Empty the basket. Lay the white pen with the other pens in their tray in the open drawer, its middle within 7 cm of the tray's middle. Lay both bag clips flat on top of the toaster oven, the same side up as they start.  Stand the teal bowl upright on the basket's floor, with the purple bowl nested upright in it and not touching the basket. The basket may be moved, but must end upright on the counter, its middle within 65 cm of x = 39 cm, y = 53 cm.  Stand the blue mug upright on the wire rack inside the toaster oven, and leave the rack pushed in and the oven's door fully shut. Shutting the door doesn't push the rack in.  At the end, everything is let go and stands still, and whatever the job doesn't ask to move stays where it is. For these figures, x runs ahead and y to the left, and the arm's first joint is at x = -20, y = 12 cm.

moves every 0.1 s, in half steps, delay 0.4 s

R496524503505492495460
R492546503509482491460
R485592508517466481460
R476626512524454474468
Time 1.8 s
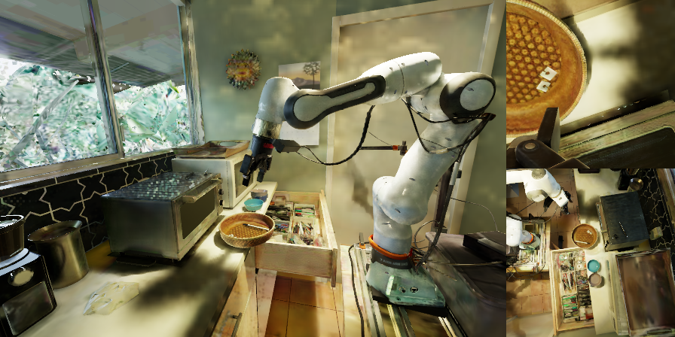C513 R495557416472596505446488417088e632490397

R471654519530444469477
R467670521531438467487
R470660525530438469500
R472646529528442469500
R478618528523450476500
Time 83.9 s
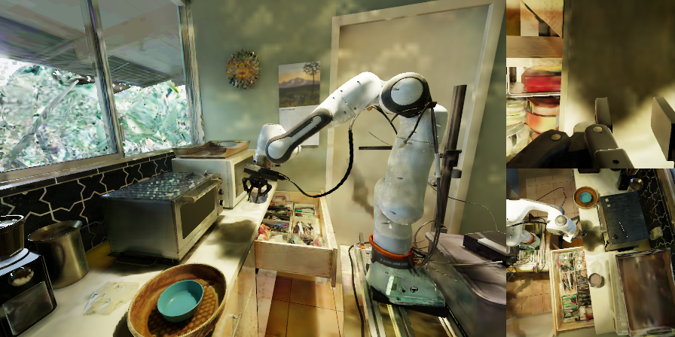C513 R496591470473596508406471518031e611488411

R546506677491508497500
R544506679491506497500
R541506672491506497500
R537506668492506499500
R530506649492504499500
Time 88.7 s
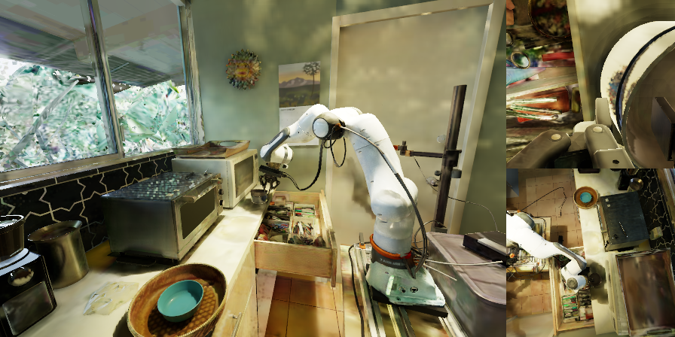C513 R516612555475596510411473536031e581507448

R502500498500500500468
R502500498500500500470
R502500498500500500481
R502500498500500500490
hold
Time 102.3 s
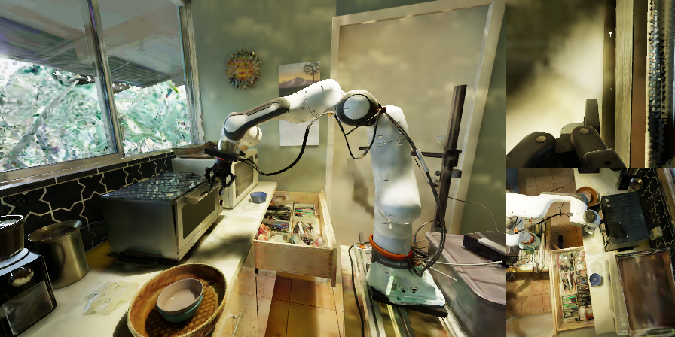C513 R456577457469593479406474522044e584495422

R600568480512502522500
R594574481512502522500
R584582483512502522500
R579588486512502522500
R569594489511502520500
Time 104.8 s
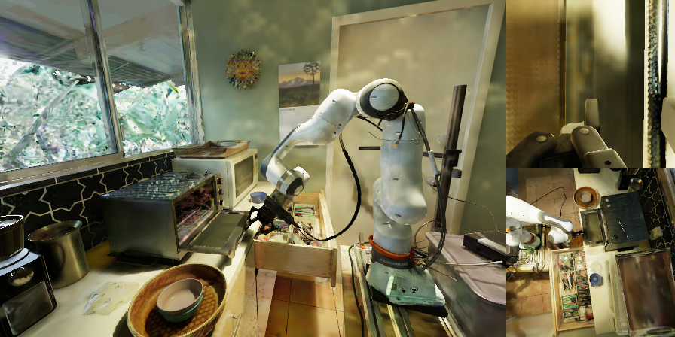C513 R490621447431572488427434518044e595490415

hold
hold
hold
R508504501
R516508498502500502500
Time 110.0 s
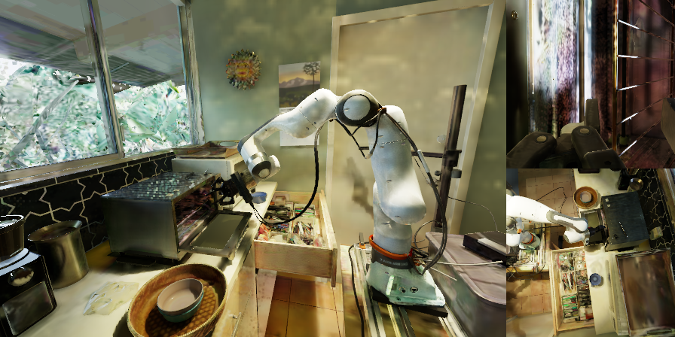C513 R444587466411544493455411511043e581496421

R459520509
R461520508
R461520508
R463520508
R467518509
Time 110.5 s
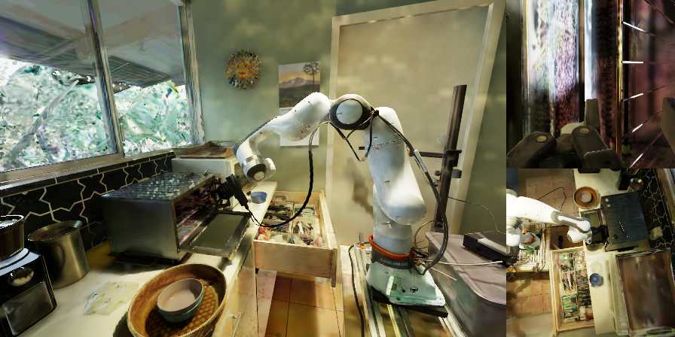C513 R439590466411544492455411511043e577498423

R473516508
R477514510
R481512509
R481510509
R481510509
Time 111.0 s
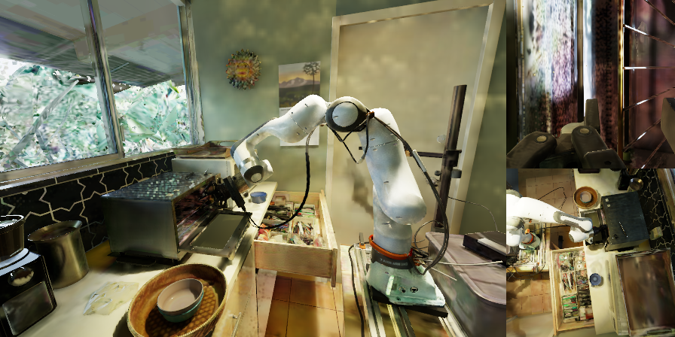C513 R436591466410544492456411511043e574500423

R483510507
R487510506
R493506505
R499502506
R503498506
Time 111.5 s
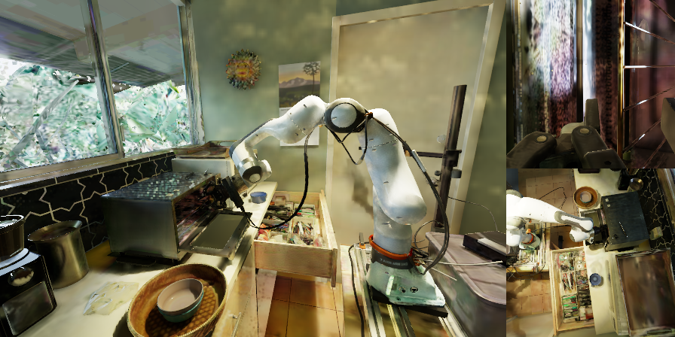C513 R435592466411544493455411511043e573501423

R505496503
R504496499
R504496497
R503496495
R503496495
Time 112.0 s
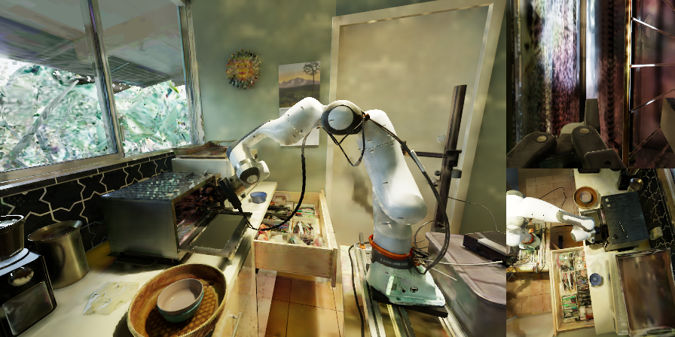C513 R433593467411545494454412510043e571502424

R504496497
R504496497
R504496497
R504496497
R504498497
R504498497
R504500497
R504502497
R504502497
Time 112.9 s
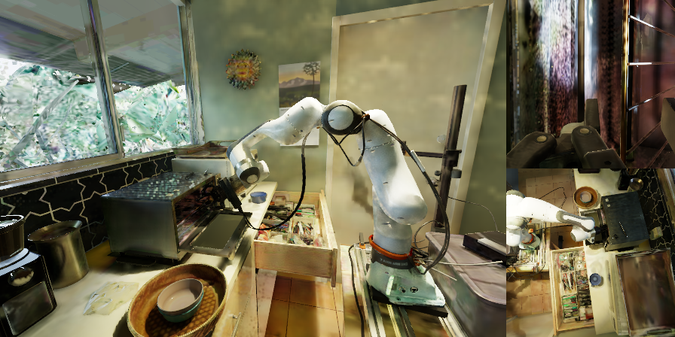C513 R433593467411545494455411510043e571502424

R504502497
R504502497498498500460
R502500498498498500460
R500500498498498500460
R500498500498498500468
R500500500500498500478
R500500500500498500488
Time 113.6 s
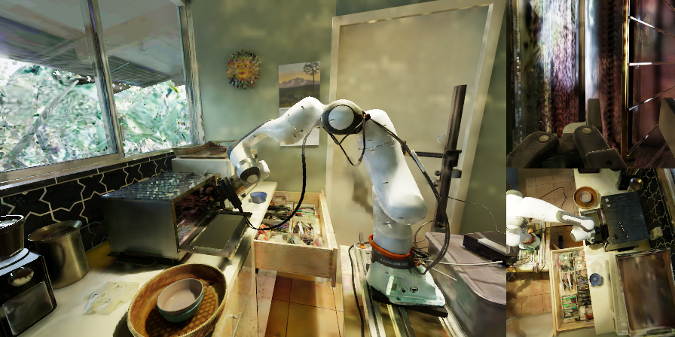C513 R433593467411545494454412511036e571502424

R500502500500498500489
R500502500500498500489
R529502493500498500489
R559502487
R561502486
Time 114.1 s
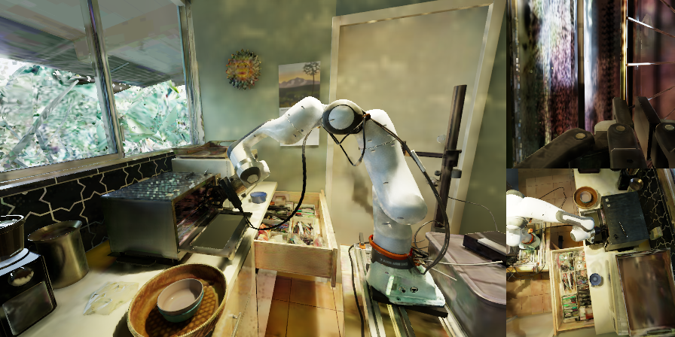C513 R433593467411545494455412512010e572502423

R580502481
R594502479
R580502481
R584500481
R580500481
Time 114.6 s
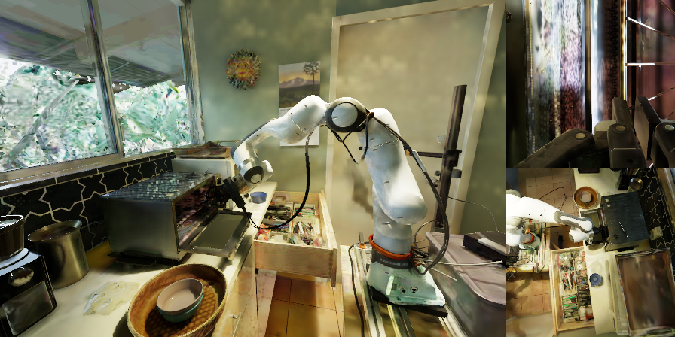C513 R438593466411545493455412512010e575500423

R576500484
R559500487
R553500490
R545500491
R541500491
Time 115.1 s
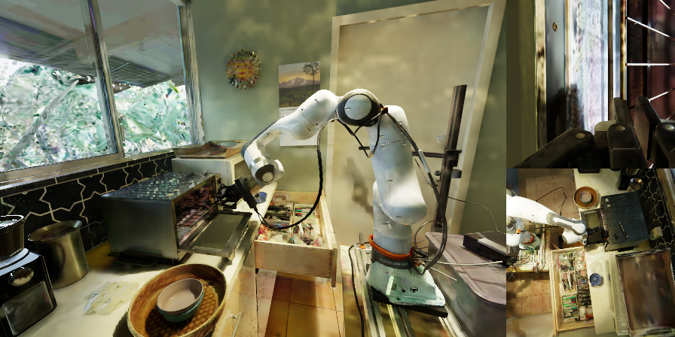C513 R450593463411545492454412512010e583495420

R537500492
R533500493
R532500495
R530500495
R528500496
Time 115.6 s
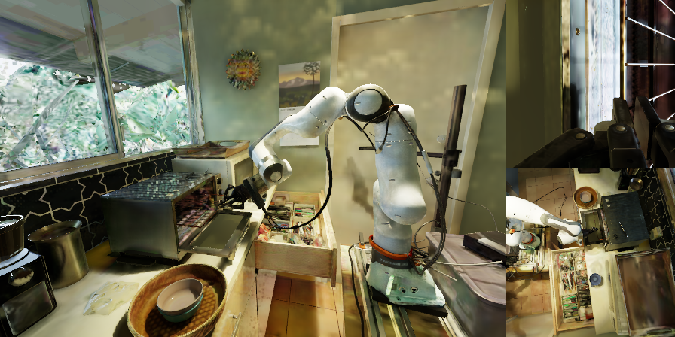C513 R458593461411545492454412512010e589492419

R524500496
R518500497
R512500498
R508500501
R506500501
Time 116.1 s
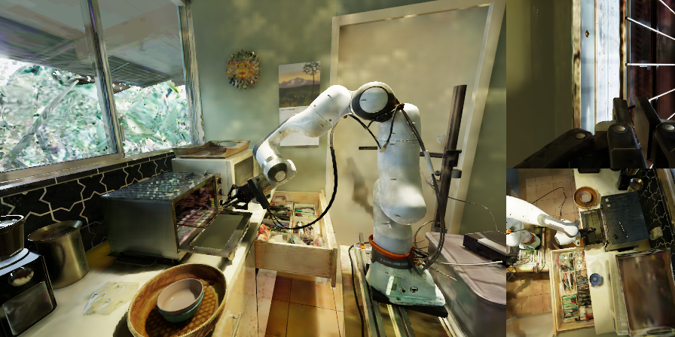C513 R462593460411546492454412512010e592491418

R504500501
hold
hold
hold
hold
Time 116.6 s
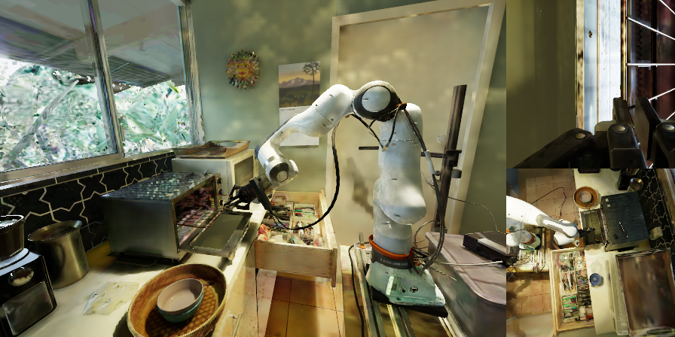C513 R464593460411545492454412512010e594491417

R500500502500500500521
R500500502500500500521
R500500502500500500521
R498498502500500500513
R494496501
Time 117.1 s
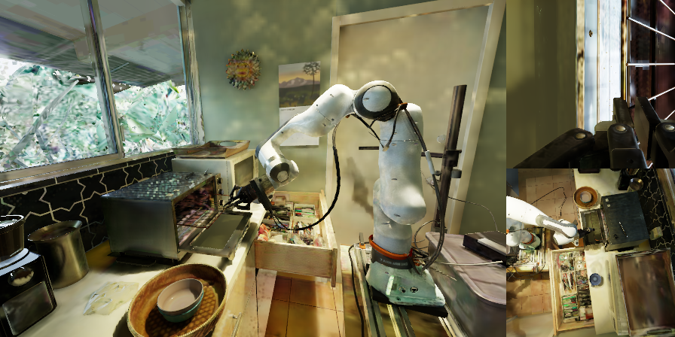C513 R464593460411545493455411511010e594491417

R494496499
R494496499
R494498501
R494498503
R496500503
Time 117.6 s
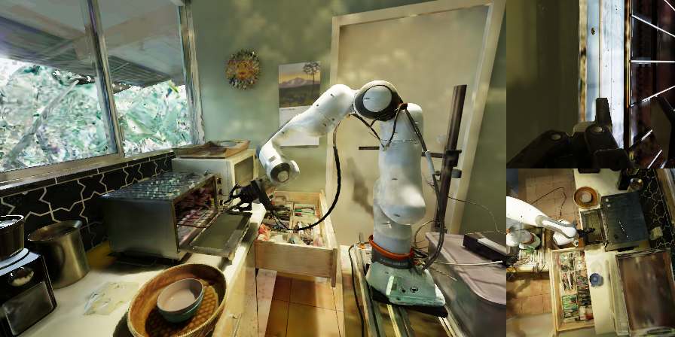C513 R465593460411545493455412511031e595491417

R496500503
R496500503
R496500503
R496502503
R498502502
R498504502
R498504502
R498504500
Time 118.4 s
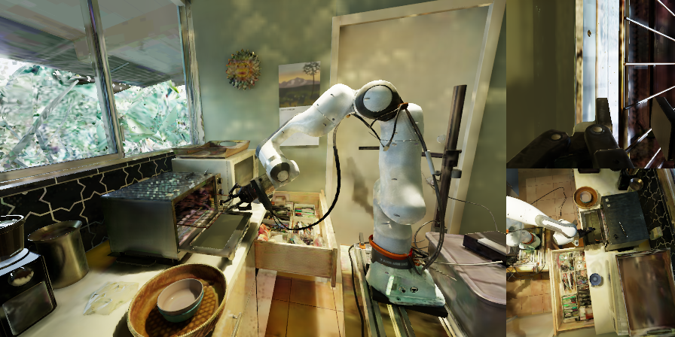C513 R464592460411544493455411511031e595491417

R498504500
R498504500
R498504500
hold
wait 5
R522490501
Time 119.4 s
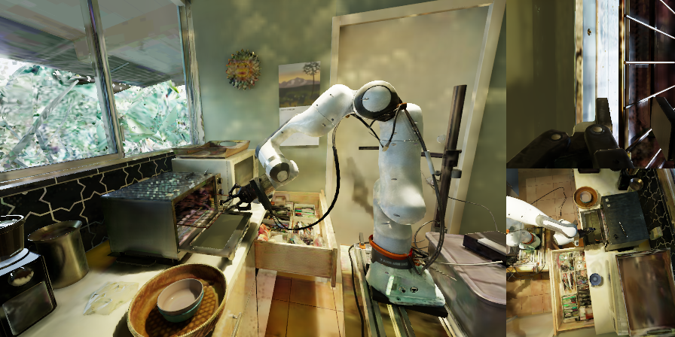C513 R464593460411544493455411512031e594491417

R543480503
R562470508
R577462510
R584460517498502486500
R587464523494502473500
R582466532490500461500
R572470531490502463500
R571476537488502459500
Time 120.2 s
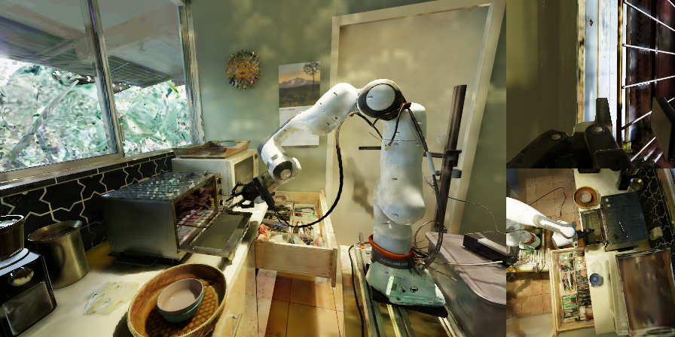C513 R469591463412547493453412511031e598490416

R568488534488502461500
R576494543484502452500
R579492550479500445500
R574492557479500447500
R567492562480502451500
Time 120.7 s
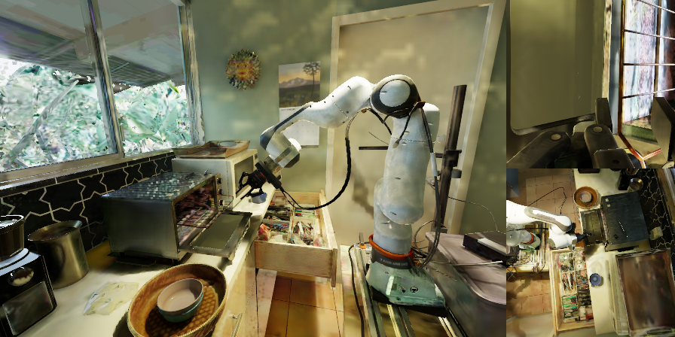C513 R480585471426566492433427514031e607488414

R561504579486506462500
R557514594491508467500
R558528626495510470500
R560536648497510468500
R561538667499512468500
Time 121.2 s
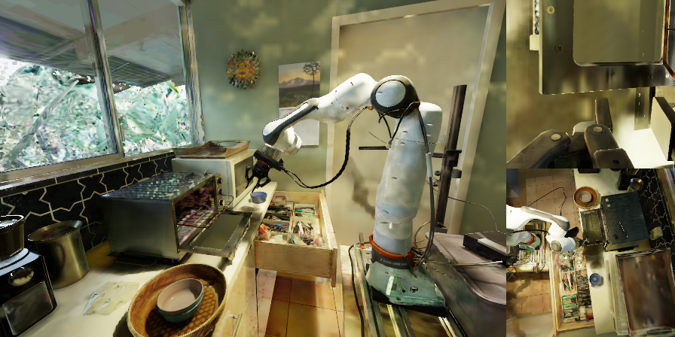C513 R492582483449585489415452519031e608488415

R558540675499512468500
R556540675499512468500
R554540676499512468500
R548538663499510468500
R544536651499510470500
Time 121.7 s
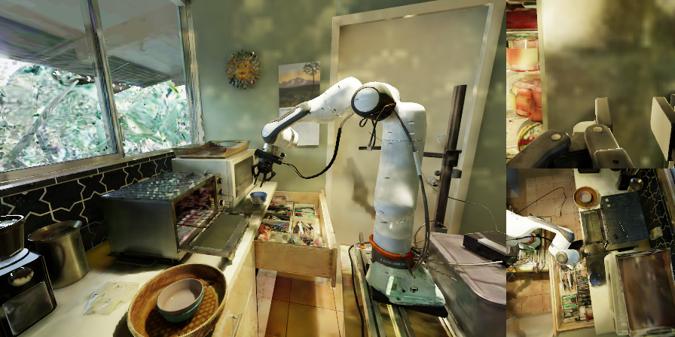C513 R503585510464593497410466526031e600491424

R534544624498508474500
R526554603498508476500
R517568570495504483500
R509578545492502487500
R505568521491500491500
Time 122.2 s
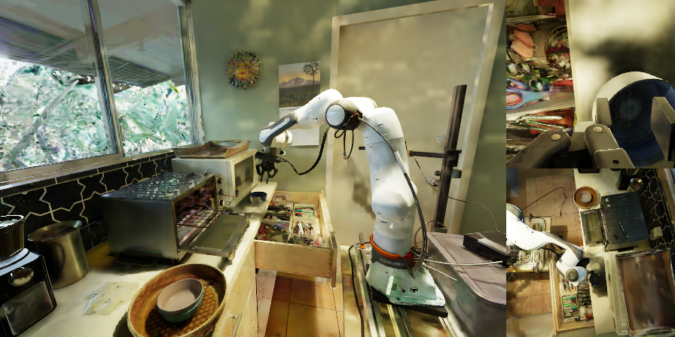C513 R513591542481598505408480533031e588499439

R506554509493500495500
R504530501493498497500
R504512497
R503502495
R503498495
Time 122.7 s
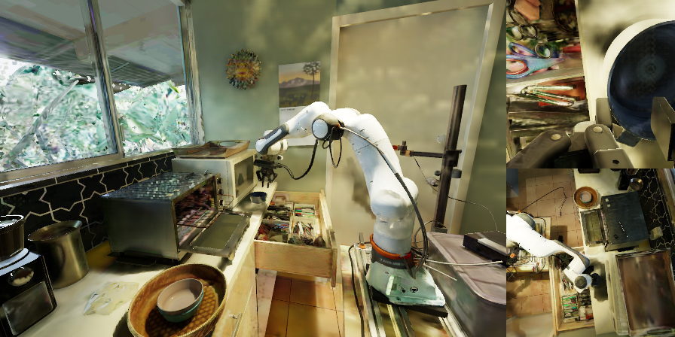C513 R515604554489599506408488536031e580508449

R505500493
R507502493
R507502493
R505502493
R501500494
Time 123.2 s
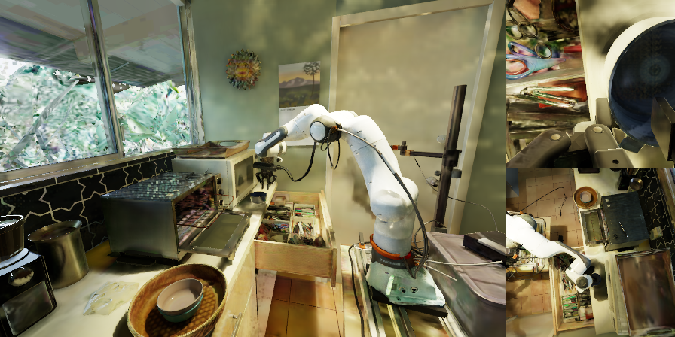C513 R515606555490599506407488536031e579510451

R497500496
R495500497
hold
hold
hold
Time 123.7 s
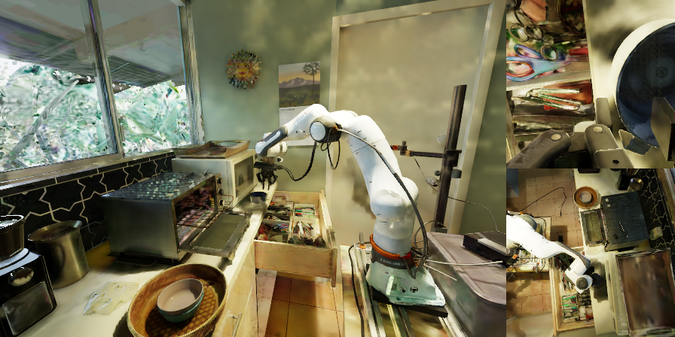C513 R516606555490599504407490536031e579510451

hold
R500516502
R499534504
R499552504
R497564507
R494562511
R492556511507502503500
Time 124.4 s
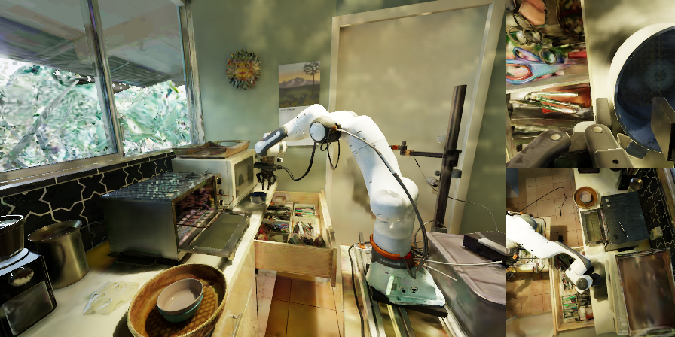C513 R516607554490599503407490536031e579510451

R491544509507502503500
R491534507507502503500
R492520503505500503500
R492510501505500503500
R492502501505500503500
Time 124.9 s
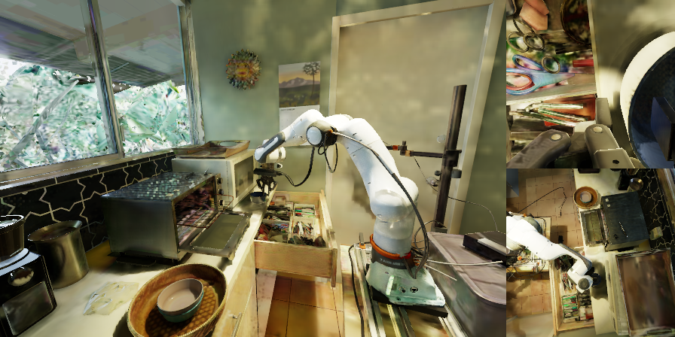C513 R516617554491600501407491536031e576514454

R492500503505500505500
R492500503505500505500
R492500503505500503500
R496502499
R497502496
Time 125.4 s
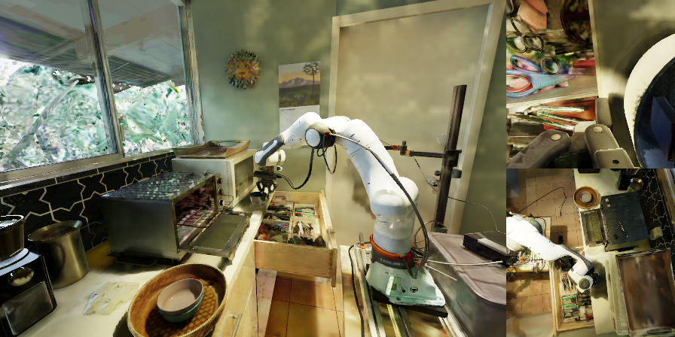C513 R516621555492600501407492536031e575515455

R501502496
R506500497
R506498497
R506496497
R504496497
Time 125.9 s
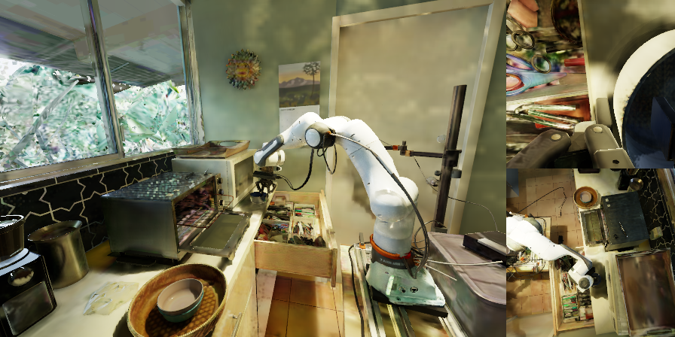C513 R514621556490599503407489536031e575515454

R501494496
R501496496
R502496498
hold
hold
hold
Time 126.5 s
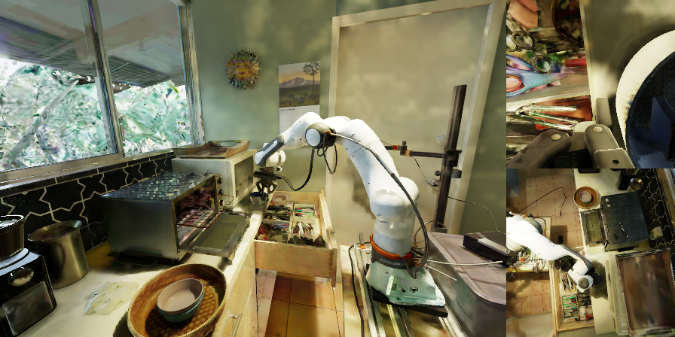C513 R514621555490599503407489536031e575515455

hold
R502502500502500500468
R502502500502500500468
R500502500502502500471
R500500500500502500481
R498498500500502500490
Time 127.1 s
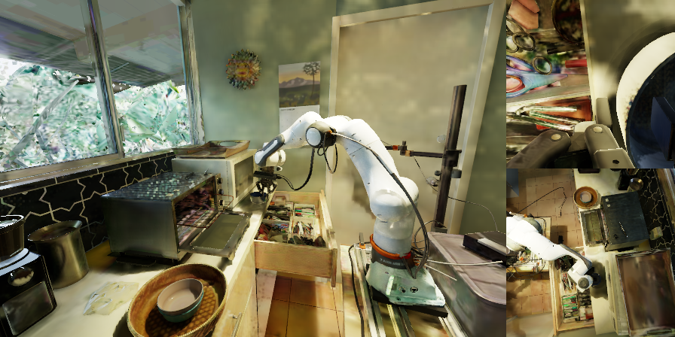C513 R515620555489599503407489536030e576514454

hold
hold
hold
R500478500
R500454500
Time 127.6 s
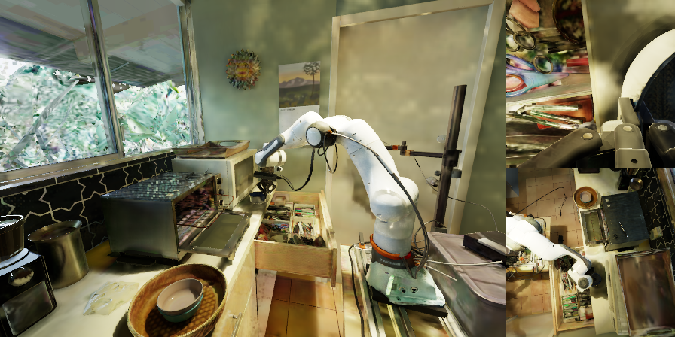C513 R515621555490599503407489536004e576514454

R502420500
R502394498
R501358492
R500332488
R493332471
